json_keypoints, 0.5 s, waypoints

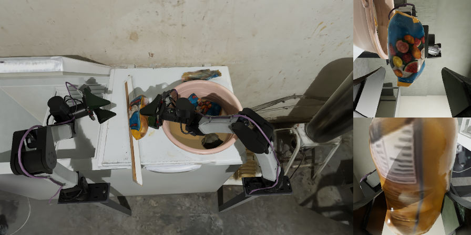R 266 140 560, 26 96 -5, -5 -4 -100, 73. L 305 271 573, 37 -93 0, 1 0 100, 87. Camera -172 21 1338, 48 -3 -88, -4 -100 1
{"right": {"points": [234.4, 24.8, 565.7, 268.4, 142.0, 606.4, 263.9, 138.8, 513.9]}, "left": {"points": [260.9, 383.1, 573.2, 305.5, 271.5, 626.3, 304.0, 271.2, 519.3]}}

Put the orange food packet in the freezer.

{"right": {"points": [235.3, 25.0, 572.4, 267.5, 139.7, 603.2, 267.9, 141.2, 548.8]}, "left": {"points": [260.9, 383.4, 573.1, 305.4, 271.8, 626.3, 304.2, 271.6, 519.3]}}
